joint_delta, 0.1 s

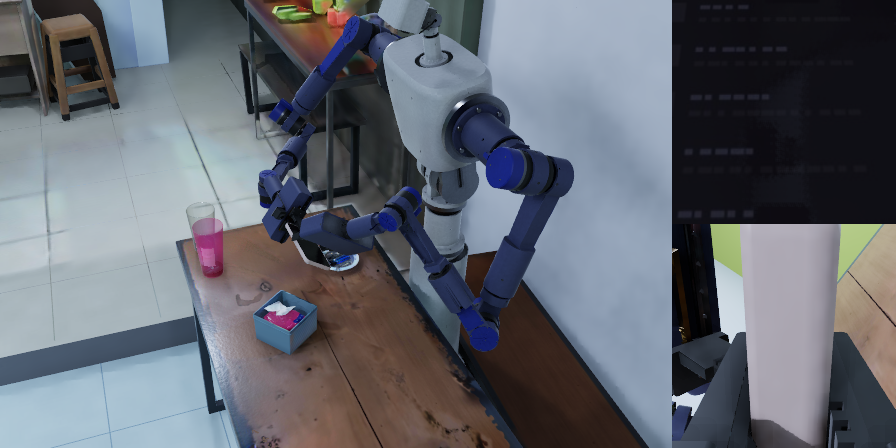R joints -49 71 31 -90 124 36 -34, 389 72 281, -1 100 0, 57 0 -82, 11. L joints 58 87 -58 -127 -33 88 54, 384 135 293, 40 -71 -59, -82 1 -57, 75. Camera 804 1474 1305, -28 -78 -56, -94 34 0

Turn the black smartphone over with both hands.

R496501506497489503466489 L529496514486537463526459
